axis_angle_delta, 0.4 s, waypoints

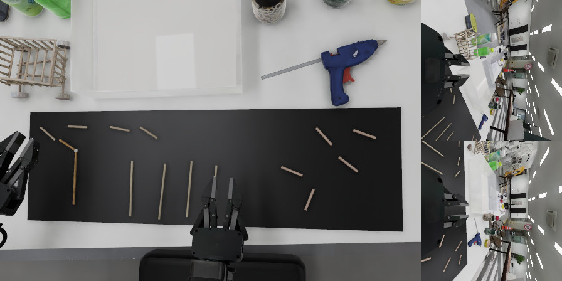R 405 -113 141, 96 -6 -28, -6 -100 -2, 22. L 482 230 178, 87 -39 -29, -42 -91 -3, 22. Camera 444 -207 862, 5 16 -99, -1 -99 -16

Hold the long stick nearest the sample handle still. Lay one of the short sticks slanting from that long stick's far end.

right position: -3.3 11.5 -2.6; rotation: 0.05 1.00 -0.04 15.3; gripper: 2.1
left position: 1.8 0.6 -2.0; rotation: 0.40 0.54 -0.74 31.1; gripper: 2.0
